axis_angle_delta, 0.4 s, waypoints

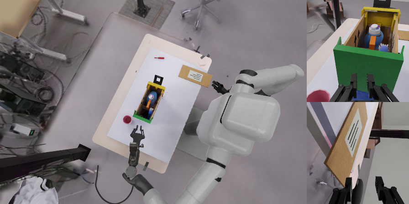R 49 -329 66, 86 -40 -31, 27 -15 95, 36. L 408 194 208, 29 -94 -18, -96 -29 0, 16. Camera 313 192 1240, 8 -17 -98, -91 -42 0

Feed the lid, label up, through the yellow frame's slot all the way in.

right position: -0.5 -0.5 -0.1; rotation: -0.65 0.22 -0.73 2.1; gripper: 3.6
left position: 0.0 0.0 0.0; rotation: -0.12 0.98 -0.18 0.1; gripper: 1.6
